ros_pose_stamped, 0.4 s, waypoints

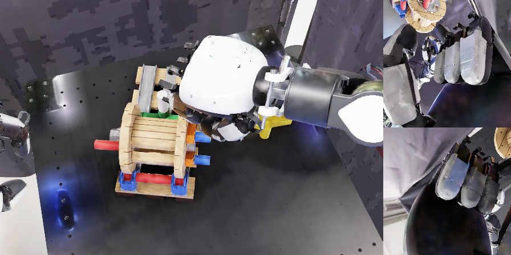R 465 -25 154, -10 47 -87, -73 -64 -26, 0, tips 34 82 66, 33 57 71, 25 75 6, 39 75 -6, 52 74 -22. L 455 212 182, 1 -64 -76, 91 -32 28, 26, tips 23 -95 69, 22 -41 71, 23 -72 9, 39 -70 -3, 56 -67 -12. Camera 171 74 698, 47 -14 -87, -29 -96 0
right_pose: {position: {x: 0.4648, y: -0.0253, z: 0.1543}, orientation: {x: -0.893, y: 0.374, z: 0.144, w: 0.205}}
right_gripper: {position: 0.0000}
right_thumb: {thumb_x: 0.0336, thumb_y: 0.0817, thumb_z: 0.0661}
right_index: {index_x: 0.0330, index_y: 0.0567, index_z: 0.0705}
right_middle: {middle_x: 0.0246, middle_y: 0.0748, middle_z: 0.0061}
right_ring: {ring_x: 0.0394, ring_y: 0.0751, ring_z: -0.0061}
right_little: {little_x: 0.0522, little_y: 0.0742, little_z: -0.0223}
left_pose: {position: {x: 0.4547, y: 0.2116, z: 0.1820}, orientation: {x: 0.792, y: 0.506, z: -0.181, w: 0.291}}
left_gripper: {position: 0.0265}
left_thumb: {thumb_x: 0.0226, thumb_y: -0.0946, thumb_z: 0.0691}
left_index: {index_x: 0.0221, index_y: -0.0412, index_z: 0.0709}
left_middle: {middle_x: 0.0227, middle_y: -0.0722, middle_z: 0.0087}
left_ring: {ring_x: 0.0393, ring_y: -0.0705, ring_z: -0.0032}
left_little: {little_x: 0.0558, little_y: -0.0671, little_z: -0.0121}

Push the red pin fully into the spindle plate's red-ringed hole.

right_pose: {position: {x: 0.4456, y: -0.0587, z: 0.1432}, orientation: {x: -0.755, y: 0.518, z: 0.229, w: 0.329}}
right_middle: {middle_x: 0.0246, middle_y: 0.0748, middle_z: 0.0062}
right_little: {little_x: 0.0522, little_y: 0.0742, little_z: -0.0224}
left_pose: {position: {x: 0.4548, y: 0.2116, z: 0.1819}, orientation: {x: 0.792, y: 0.505, z: -0.182, w: 0.291}}
left_gripper: {position: 0.0323}
left_thumb: {thumb_x: 0.0227, thumb_y: -0.0941, thumb_z: 0.0690}
left_index: {index_x: 0.0222, index_y: -0.0418, index_z: 0.0707}
left_middle: {middle_x: 0.0228, middle_y: -0.0722, middle_z: 0.0088}
